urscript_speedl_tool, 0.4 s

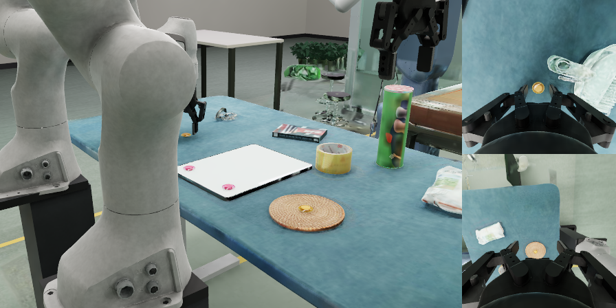R 256 120 671, 2 100 0, -81 1 -59, 85. L -142 424 1368, 0 100 0, -97 0 25, 50. Camera 449, 0 35 94, 100 0 0

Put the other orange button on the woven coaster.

speedl(in_tool([0.000, 0.000, 0.000, 0.00, 0.00, 0.00]), a=5) # right
rq_move(0) # right
speedl(in_tool([-0.001, 0.001, 0.006, 0.00, 0.01, 0.00]), a=5) # left
rq_move(236) # left
